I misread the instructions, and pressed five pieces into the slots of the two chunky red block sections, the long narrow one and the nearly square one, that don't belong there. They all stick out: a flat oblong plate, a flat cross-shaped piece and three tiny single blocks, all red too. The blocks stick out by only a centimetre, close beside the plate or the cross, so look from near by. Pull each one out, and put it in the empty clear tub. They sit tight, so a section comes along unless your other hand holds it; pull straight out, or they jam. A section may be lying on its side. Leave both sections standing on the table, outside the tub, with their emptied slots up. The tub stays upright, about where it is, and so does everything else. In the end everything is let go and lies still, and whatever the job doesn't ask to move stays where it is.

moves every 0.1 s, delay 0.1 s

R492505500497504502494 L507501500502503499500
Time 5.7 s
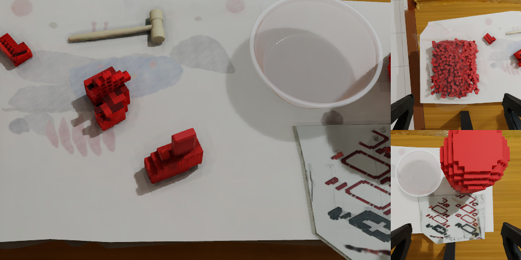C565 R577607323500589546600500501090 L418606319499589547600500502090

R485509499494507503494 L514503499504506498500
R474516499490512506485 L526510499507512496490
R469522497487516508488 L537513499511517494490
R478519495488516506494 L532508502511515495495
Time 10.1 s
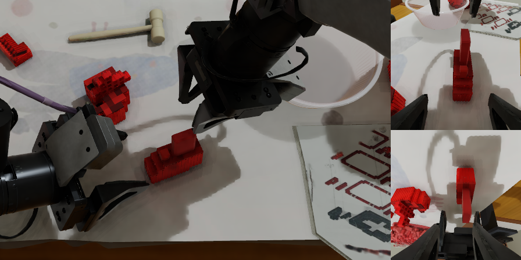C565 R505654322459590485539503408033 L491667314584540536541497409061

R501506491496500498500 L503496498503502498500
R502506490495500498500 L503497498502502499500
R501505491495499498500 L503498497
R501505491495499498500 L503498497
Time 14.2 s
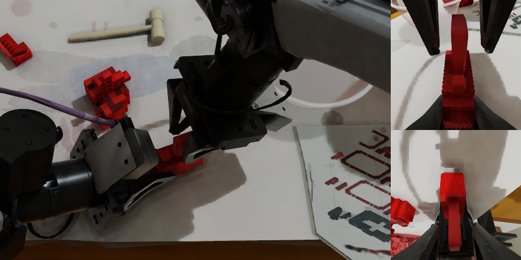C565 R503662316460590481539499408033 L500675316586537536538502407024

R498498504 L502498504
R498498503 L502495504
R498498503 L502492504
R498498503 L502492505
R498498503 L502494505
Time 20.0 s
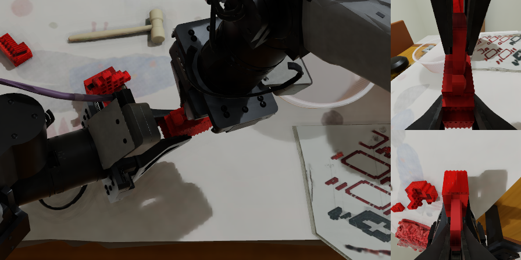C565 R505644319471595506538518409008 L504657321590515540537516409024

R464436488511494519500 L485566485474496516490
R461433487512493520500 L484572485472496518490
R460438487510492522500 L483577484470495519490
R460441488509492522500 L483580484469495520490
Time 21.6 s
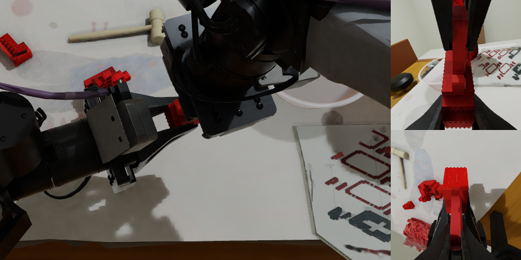C565 R505635317478596518537525411008 L506649321592505538536523410024

R456442487507489526500 L480594486464493523490
R456442487507489526500 L480594485464493523490
R456442487507489526500 L480594485464493523490
R458444488507490525500 L480590485465493522490
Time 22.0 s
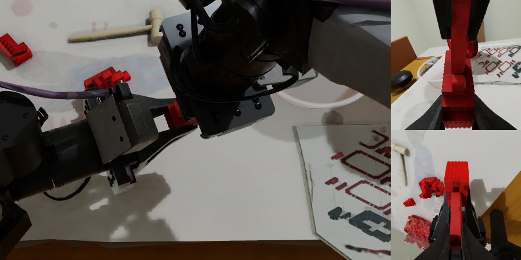C565 R501631315471594519538529412008 L505656321591514539537517409024

R479471496504495514500 L487548488481497512490
R492499501499499504500 L493521494492498506490
R497513503497500499500 L495514496495499504490
R498513504497501498500 L496511497497499503490
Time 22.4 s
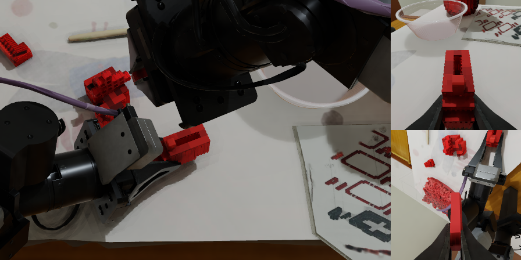C565 R493616313452585522538543418008 L501671318586534538539503408024

R499514505498501497500 L496509497497500502490
R499514505498501497500 L497507497
R500514505498501497500 L497507497
R500514505498501497500 L497507497
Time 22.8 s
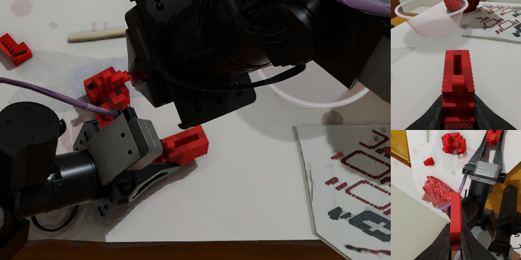C565 R493616312452585522538543418008 L501672318586536538539502408024

R500514505498501497500 L497506497
R500514506498502496500 L498506497
R500514506498502496500 L498506496
R500514505498501497500 L498506497
R500512505498501497500 L497506497
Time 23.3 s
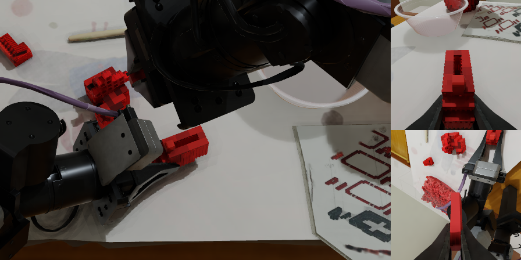C565 R493617312452585521538542418008 L501672318585536538539502408024

R500512505499501497500 L497506497
R500512504499501497500 L497506497
R500512505499501497500 L498506497
R500512505498501497500 L497506497
R500512504498501497500 L497506497
R500512504498501497500 L497506497
R500512504498501497500 L498506497
R500512505498501497500 L498506497
R500512505498501497500 L497506497
R507514509498501497490 L497506497
R513515513498501496493 L497506497
R521522521497501494494 L498506497
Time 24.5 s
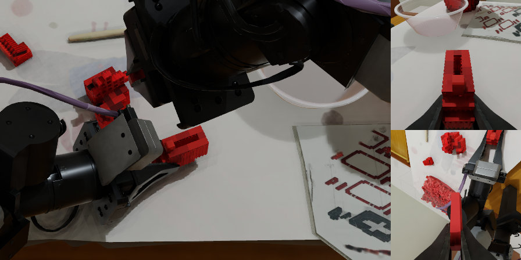C565 R493617313451585521538542418008 L501672318585536538539502408024

R527530527495501491494 L498506497
R526534525493500490494 L497506497
R526538524491500488494 L497506497
R526536523491499489494 L497506497
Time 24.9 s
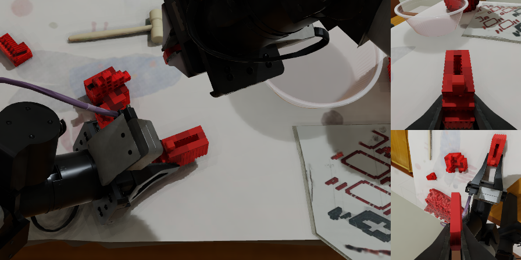C565 R501621321456587521537539416008 L501672318585536538539502408024

R528532525491499489494 L498506497
R529530527492499490494 L498506497
R529530527492499489494 L498506497
R529532525491498489494 L497506497
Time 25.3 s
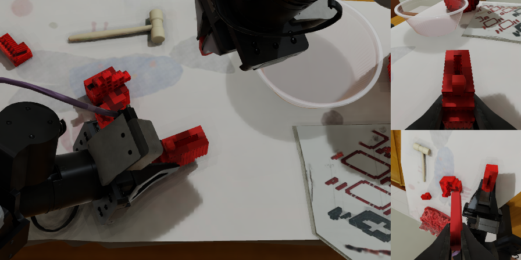C565 R509629330464592515539530413008 L501672318585536538539502408024

R530532525491499489494 L497506497
R531533524490499489494 L498506497
R532532524490499488494 L498506497
R533532523490499488494 L498506497
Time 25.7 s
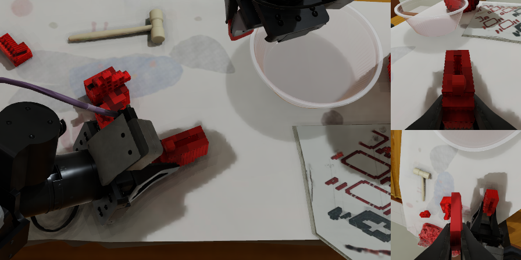C565 R517636340470595510540522411008 L501672318585536538539502408024

R534534523490499487494 L498506497
R536534521489500487494 L498506497
R536535521489500487494 L498506497
R536536520489500487494 L498506497
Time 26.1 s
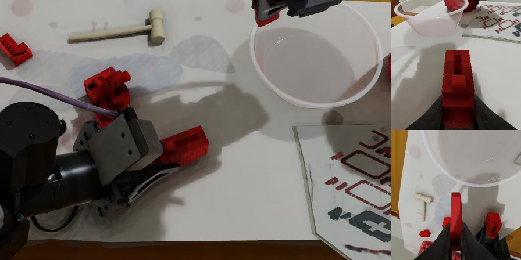C565 R525643350478597505541514410008 L501672318585536537539502408024

R533535515489500488494 L498506497
R528539509490500489494 L498506497
R523543503490499491494 L498506497
R518548499492499493494 L499505496
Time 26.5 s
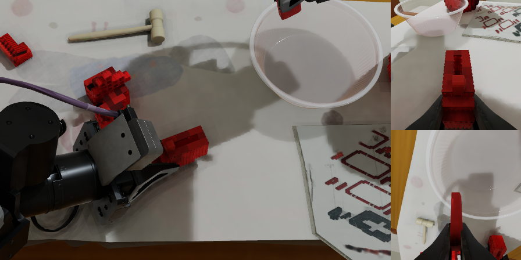C565 R533651357484599501541507409007 L501672318585536537539502408024

R515552499493500494494 L499505496
R513551498494500495494 L499504497
R512547499495500495494 L499503497
R511537499495500496494 L499503497
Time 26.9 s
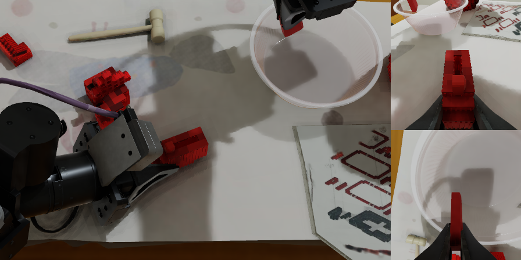C565 R535661358487599498542504409007 L501672318585537537539502408024

R510528497496501496494 L499503497
R510523495495501496514 L499503497
R510522493494501496513 L499503497
R510519492494501496510 L499503497
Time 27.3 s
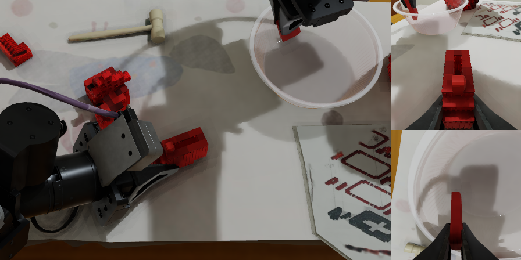C565 R535665359486599499542505409014 L501672318585537537539501408024

R510518492494501496500 L499503497
R510516491493501495500 L499503497
R511515490493501495500 L499503497
R511506490493501495500 L499503498
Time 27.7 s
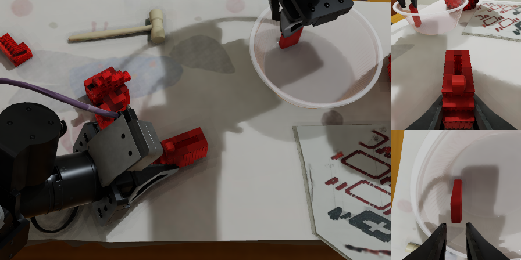C565 R535665360486599500542506410019 L501673318585537537539501408024

R510497490493501496500 L499503497
R501488480493501498500 L499502497
R491483470492501501500 L499502498
R482485459491501503500 L499501498
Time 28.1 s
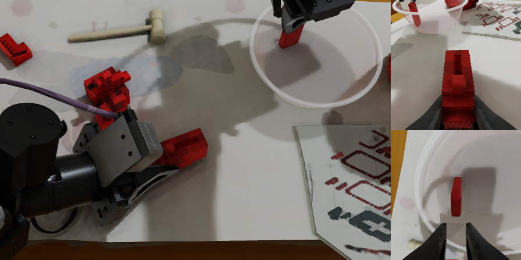C565 R535662359487599499542505409019 L501673318585537537539501408024

R475485453491501505500 L499501498
R471489451492501506500 L500501497
R480496463492502505500 L500501497
R481498466493503505500 L499501498
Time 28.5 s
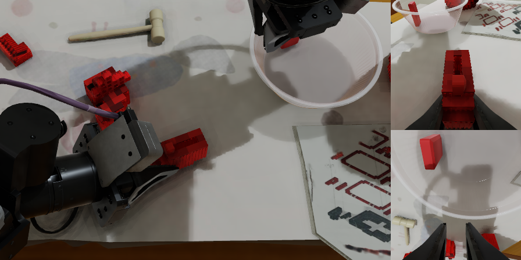C565 R527657348481598494544503410019 L501673318585537537539501408024

R480498468494504506500 L499501498
R475496460493503506500 L499501498
R479494469495502505500 L500501497
R478493470495503506500 L499501498
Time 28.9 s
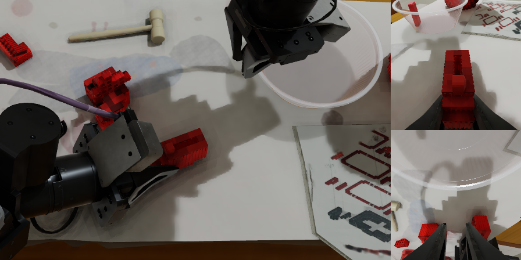C565 R519656338474596490543502410019 L501673318585537537539501408024

R479496468495503506500 L499501498
R475497461493503506500 L499501498
R479497469494503505500 L500501498
R478497470495503505500 L499501498
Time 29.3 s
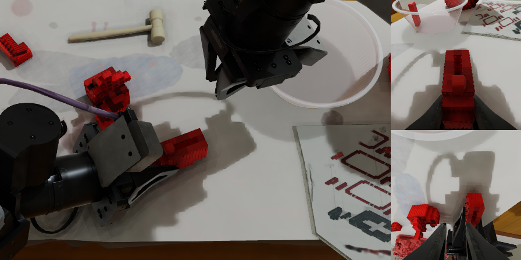C565 R511653330468594488544504410019 L501673318585537537539501408024

R480498470494504505500 L499501498
R480499467494503505500 L499501498
R484499474494503504500 L499501498
R489507482495503502500 L499501498
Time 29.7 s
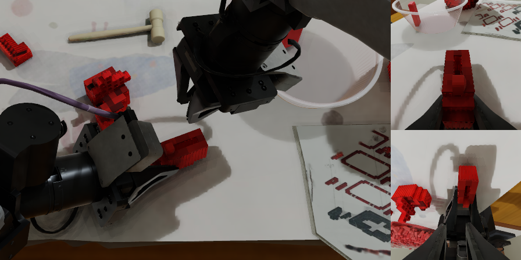C565 R504652322462591486543505410019 L501673318585537537539501408024

R493515487496503501500 L499501498
R494520487496503500500
R495517488496502499500
R496513492497502500500
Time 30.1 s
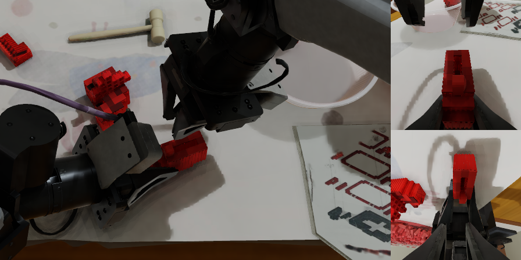C565 R501654319459590485542504409019 L501673317585537536539501408024

R498513494497502499500
R500516493496502498500
R500517492496502498500
R501518491496501497500
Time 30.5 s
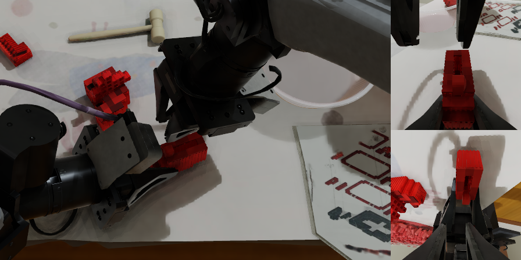C565 R499656319458590487541506409019 L501673317585537536539501408024

R502518491495501497500
R502516492495501497500
R503515492495501497500
R504515491495501496500
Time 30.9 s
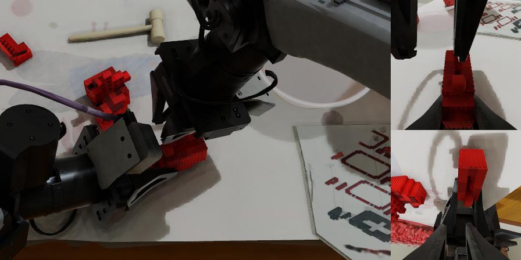C565 R498657319457589488541508409019 L501673317585537536539501408024

R505515490494501496500
R505514490494501496500
R505514491494502496500
R505515491494502496500
R506515491494501496500
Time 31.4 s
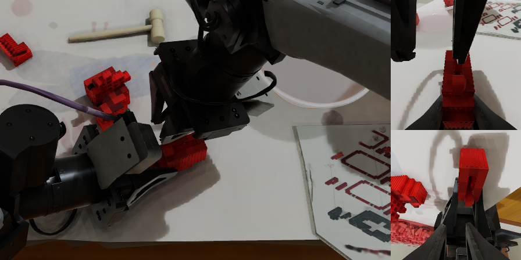C565 R497657319457589488541508409019 L501673317585537536539501408024

R506515490494501496500
R506514490494501496500
R506514490494501496500
R505514491494501496500
R505514491494501496500
R505514491494501496500
R506513490495502497500
R508513490496502497500
R507511491496502497500
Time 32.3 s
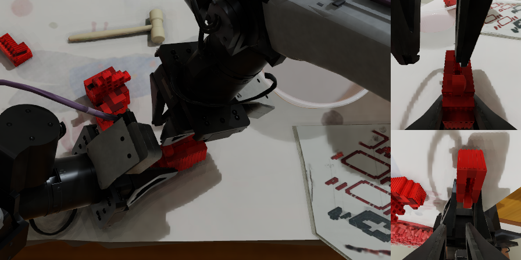C565 R498658318457589487541507409019 L501673317585537536539501408024

R504506495498502498500
R502503497
R503503497
R503503496
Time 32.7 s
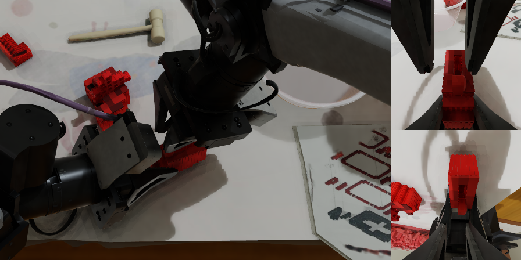C565 R499660317457590487540505408019 L501673317585537536539501408024

R504503495
R504503495
R504503495
R504503495
R504503495
R503502496
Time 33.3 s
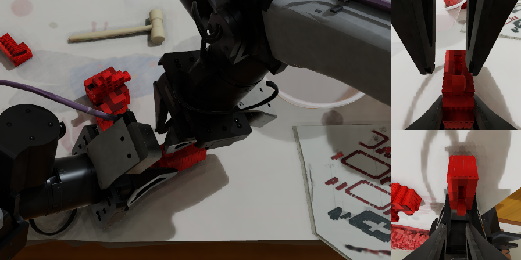C565 R499660317457590487540505408019 L501673317585537536539501408024

R502501497
R502501497
R502501497
R502501497
R502501498
R502501498
R503501498
R503501498
R503501498
R503501498
R502505498498500499500
R501507498
R501509498497500499500
R500512498497500499500
R500515498497500499500
R500518498497500499500
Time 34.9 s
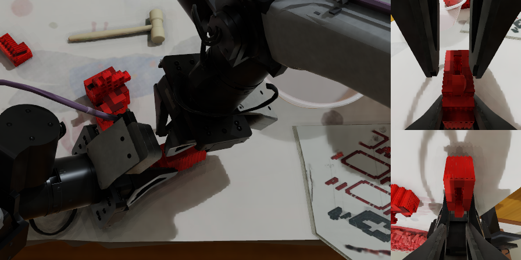C565 R499661317458590486539505408019 L501673317585537536539501408024

R500517498497500499500
R500514498497500499500
R500511498497500499500
R500509498497500499500
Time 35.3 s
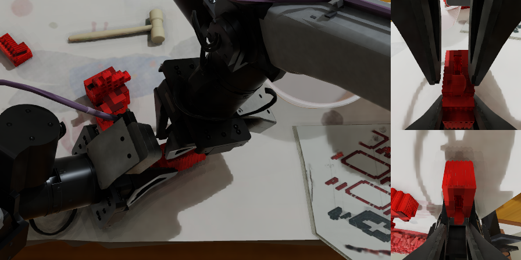C565 R499662317458590486539505408019 L501673317585537536539501408024

R500508497497500499500
R501508497497500499500
R501508497497500499500
R501508497497500499500
R500508497497500499500
R500508497497500499500
R501508498497500499500
R501508498497500499500
R501508498497500499500
R501508498497500499500
R501507498497500499500
R501506498
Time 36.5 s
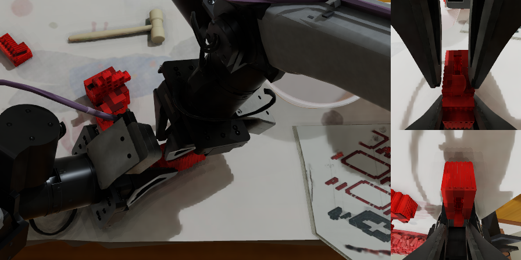C565 R499663316458589486539504408019 L501673317585537536539501408024

R500502499
hold
hold
R500501500499500500482
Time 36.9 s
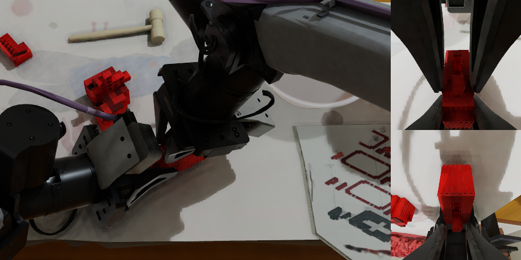C565 R499664316458589484539502408019 L501673317585537536539501408024

R500501500500500500482
R501501500500500500494
R501500500500500500494
R501500500500500500495
R497494502501500502494
R494487503502499504494
R494479505505499505494
R493472507507499506494
R494463508509499506494
R494455510511499507494
